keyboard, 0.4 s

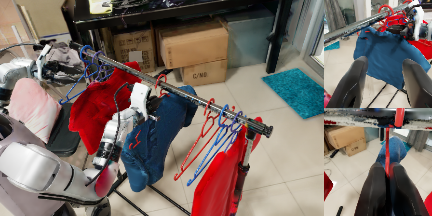R -58 596 683, 54 24 80, 83 -1 -56, 4. L -320 508 727, 98 22 -4, -4 -1 -100, 42. Camera 735, -5 68 73, 100 7 0

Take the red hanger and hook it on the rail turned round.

R> d22 r1 s16 e3 x4 L> x1
